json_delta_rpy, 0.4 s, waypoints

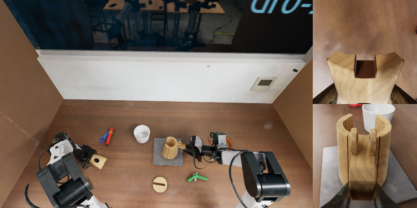R 342 -82 89, 25 90 -36, 96 -27 0, 21. L 277 406 71, 25 -28 -93, 85 -40 35, 52. Camera -45 70 889, 66 1 -75, 3 -100 1

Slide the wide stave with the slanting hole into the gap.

{"right": {"position": {"x": -0.3, "y": 0.1, "z": 0.2}, "rotation": {"roll": 0.1, "pitch": 0.0, "yaw": 0.1}, "grip": 0.17}, "left": {"position": {"x": 11.0, "y": -30.0, "z": 20.8}, "rotation": {"roll": 16.6, "pitch": -16.9, "yaw": -24.8}, "grip": 0.12}}
